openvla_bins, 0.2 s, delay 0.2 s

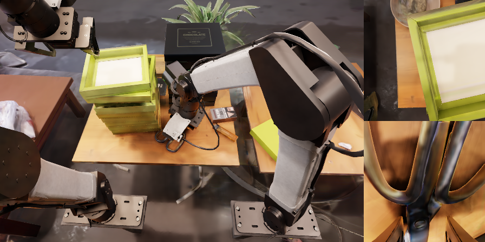R 9 7 658, -10 41 91, -86 -49 13, 39. L -243 -158 421, 2 17 98, 100 0 -2, 98. Camera 559, -1 -58 -82

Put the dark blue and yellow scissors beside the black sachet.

128 128 128 128 128 128 50 128 128 128 128 128 128 255
